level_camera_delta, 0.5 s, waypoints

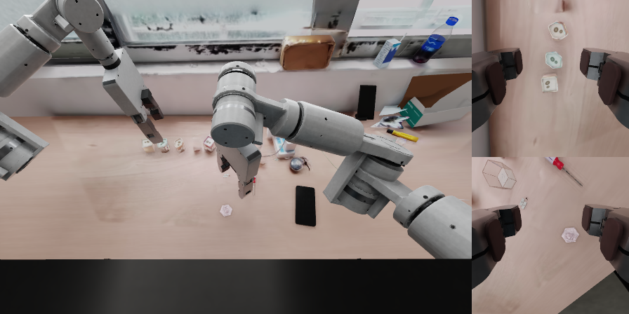R -6 702 340, -2 100 5, 56 5 -83, 101. L -292 660 537, 14 99 3, 11 1 -99, 101. Base. Head 0 58. Camera 794, 0 85 53, 100 0 0

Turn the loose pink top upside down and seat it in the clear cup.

R473529429494490499500 L500500500500500500499 B500500500
